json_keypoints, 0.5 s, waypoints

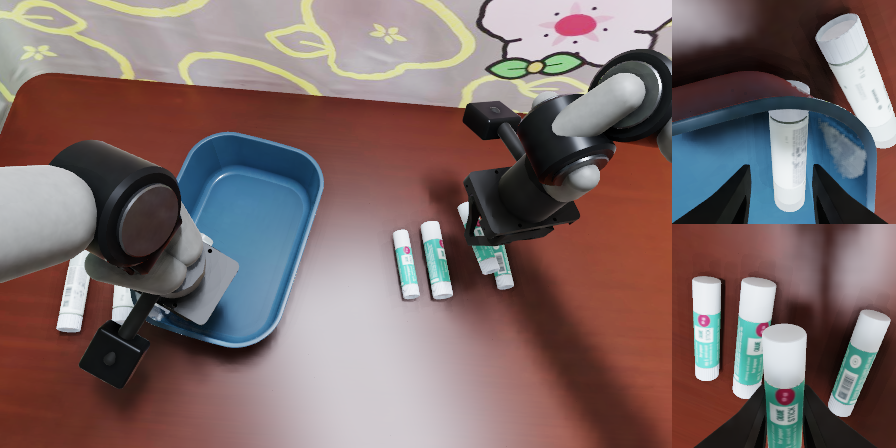R 443 -204 72, -1 20 -98, 17 -97 -20, 18. L 426 124 57, 21 16 -96, 52 82 25, 31. Camera 232 3 601, 41 -9 -91, -10 -99 5
{"right": {"points": [444.4, -227.3, 189.6, 440.3, -185.2, 75.7, 446.7, -221.8, 68.3]}, "left": {"points": [400.6, 104.3, 172.3, 439.3, 145.0, 63.2, 412.6, 103.1, 50.2]}}

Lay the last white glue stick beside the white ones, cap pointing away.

{"right": {"points": [439.5, -231.0, 145.3, 438.2, -191.7, 30.9, 438.4, -221.6, 24.7]}, "left": {"points": [397.6, 105.0, 139.6, 447.7, 145.2, 35.1, 422.3, 103.6, 19.4]}}
